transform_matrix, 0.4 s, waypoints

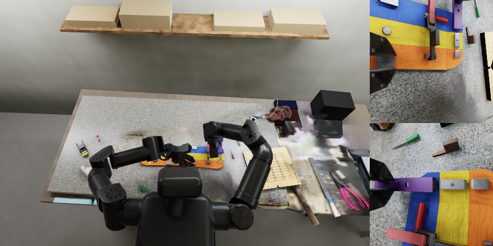R 535 -229 51, 34 -34 -88, 1 93 -36, 10. L 373 -61 36, 0 -64 -76, -100 1 0, 20. Camera -151 -37 1344, 53 2 -85, 5 -100 0
right matrix: -0.941 0.010 0.337 0.535 -0.113 0.933 -0.341 -0.229 -0.318 -0.359 -0.877 0.051; gripper: 0.010
left matrix: -0.009 -1.000 -0.004 0.373 -0.765 0.010 -0.644 -0.061 0.644 -0.003 -0.765 0.036; gripper: 0.020

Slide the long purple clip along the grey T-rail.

right matrix: -0.942 0.007 0.337 0.525 -0.115 0.933 -0.341 -0.230 -0.316 -0.360 -0.878 0.051; gripper: 0.000
left gripper: 0.000
